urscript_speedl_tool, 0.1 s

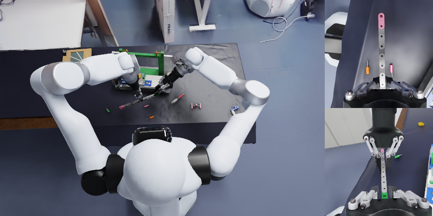R -57 1006 452, -72 55 -42, -33 26 91, 23. L -134 1034 422, 16 97 -20, -31 25 92, 12. Camera 1167, -1 94 34, 100 1 0

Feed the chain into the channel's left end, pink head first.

speedl(in_tool([-0.001, -0.008, 0.019, 0.00, 0.00, 0.00]), a=5) # right
rq_move(189) # right
speedl(in_tool([0.000, 0.000, 0.000, 0.00, 0.00, 0.00]), a=5) # left
rq_move(255) # left
